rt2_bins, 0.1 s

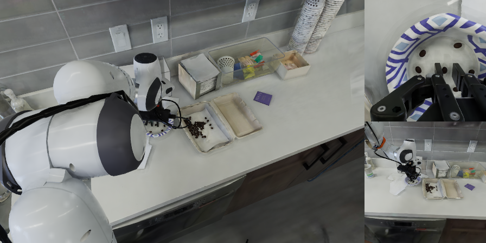R 614 -69 199, 0 0 -100, 20 98 1, 21. Camera 23 -131 998, 59 -5 -80, -9 -100 0

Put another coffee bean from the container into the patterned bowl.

0 127 118 136 128 128 128 193
